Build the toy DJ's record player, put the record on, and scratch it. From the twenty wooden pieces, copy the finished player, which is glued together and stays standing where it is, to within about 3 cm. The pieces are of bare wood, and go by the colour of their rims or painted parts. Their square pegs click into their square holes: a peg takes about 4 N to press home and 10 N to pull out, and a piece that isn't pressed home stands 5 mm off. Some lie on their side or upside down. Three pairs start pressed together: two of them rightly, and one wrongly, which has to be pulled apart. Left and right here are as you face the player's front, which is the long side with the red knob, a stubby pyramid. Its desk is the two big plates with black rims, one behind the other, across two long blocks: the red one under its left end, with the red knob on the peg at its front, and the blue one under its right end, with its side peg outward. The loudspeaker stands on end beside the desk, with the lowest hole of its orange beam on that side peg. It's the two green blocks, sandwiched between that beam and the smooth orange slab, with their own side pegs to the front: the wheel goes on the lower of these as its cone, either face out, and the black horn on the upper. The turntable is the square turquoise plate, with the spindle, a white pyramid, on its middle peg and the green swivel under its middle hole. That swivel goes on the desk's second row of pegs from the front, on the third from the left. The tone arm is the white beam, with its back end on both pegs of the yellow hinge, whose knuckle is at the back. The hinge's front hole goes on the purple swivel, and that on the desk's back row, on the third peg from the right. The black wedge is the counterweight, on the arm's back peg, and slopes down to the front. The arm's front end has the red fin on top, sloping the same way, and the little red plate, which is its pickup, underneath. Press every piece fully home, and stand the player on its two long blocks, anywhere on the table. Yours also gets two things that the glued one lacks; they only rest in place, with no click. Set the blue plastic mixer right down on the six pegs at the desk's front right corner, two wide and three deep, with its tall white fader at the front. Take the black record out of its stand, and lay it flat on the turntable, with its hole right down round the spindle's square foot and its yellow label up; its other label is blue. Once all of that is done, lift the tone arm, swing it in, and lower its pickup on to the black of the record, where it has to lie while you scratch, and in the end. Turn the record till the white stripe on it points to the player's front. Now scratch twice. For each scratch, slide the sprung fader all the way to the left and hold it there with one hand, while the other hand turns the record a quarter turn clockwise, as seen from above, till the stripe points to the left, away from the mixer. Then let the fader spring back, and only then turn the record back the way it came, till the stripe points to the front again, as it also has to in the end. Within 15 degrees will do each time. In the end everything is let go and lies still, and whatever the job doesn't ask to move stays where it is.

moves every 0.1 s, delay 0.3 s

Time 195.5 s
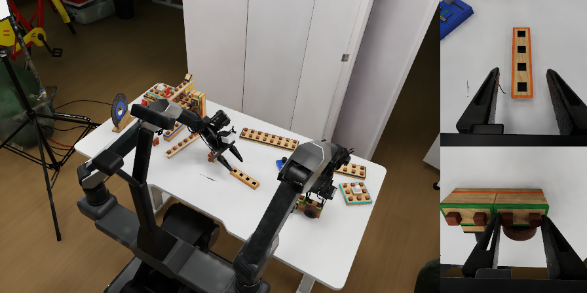C544 R583747437500600500586500449045 L516747482565550442434500425058

R500500500500500500490
hold
R499502499
R499502499
R499502500500500501514 L505513494
R500501500500500500510 L510525489
R500500500500500500507 L510533485
L506525488
R501497501 L503513494
R501495501 L503508497
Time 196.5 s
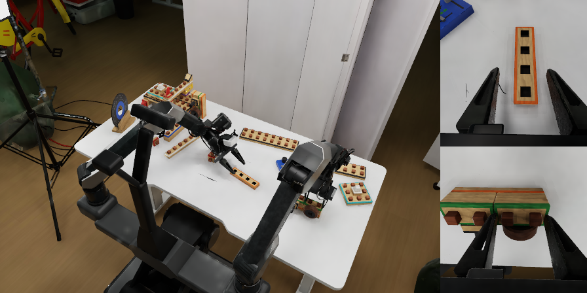C544 R583747436500600500586500449054 L519754479566549443434500425058

R501488501 L503503498
R502484501 L501501497
R503485502 L500501498
R502487502
